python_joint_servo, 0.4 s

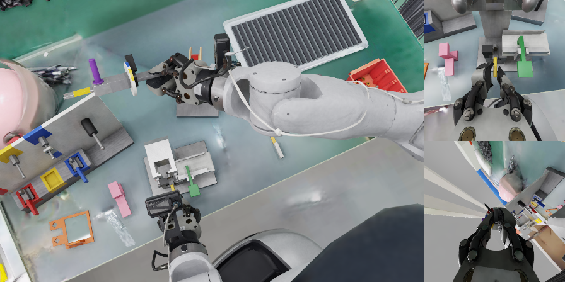R joints -50 -46 48 -118 95 18 -43, 521 -95 272, 82 43 -39, -54 33 -78, 7. L joints 91 -69 -40 -114 84 31 -35, 339 17 56, 76 -30 -57, -36 -93 0, 7. Camera 224 2 891, 20 -16 -97, -62 -78 0
right.servo_j([-0.879, -0.803, 0.845, -2.061, 1.661, 0.306, -0.752])
right.gripper.move(0.007)
left.servo_j([1.588, -1.203, -0.699, -1.986, 1.470, 0.538, -0.607])
left.gripper.move(0.007)

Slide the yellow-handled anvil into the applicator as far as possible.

right.gripper.move(0.000)
left.servo_j([1.577, -1.212, -0.700, -1.977, 1.469, 0.535, -0.616])
left.gripper.move(0.000)
